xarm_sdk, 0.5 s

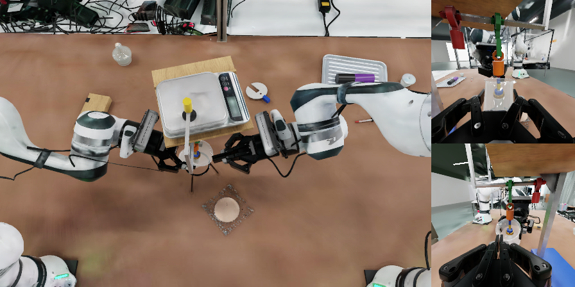R 326 12 216, -22 95 -21, 97 22 0, 5. L 342 71 199, -24 -97 -10, -97 24 0, 68. Camera 3 0 1023, 42 2 -91, 3 -100 -1
right.set_servo_cartesian([326.3, 12.4, 216.3, -178.8, -78.0, 101.8])
right.set_gripper_position(51)
left.set_servo_cartesian([341.8, 70.7, 198.9, 179.6, -84.1, -103.4])
left.set_gripper_position(659)

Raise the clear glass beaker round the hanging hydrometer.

right.set_servo_cartesian([325.5, 12.4, 217.0, -178.2, -78.0, 101.4])
right.set_gripper_position(46)
left.set_servo_cartesian([343.3, 71.4, 197.7, 178.8, -84.1, -102.4])
left.set_gripper_position(266)
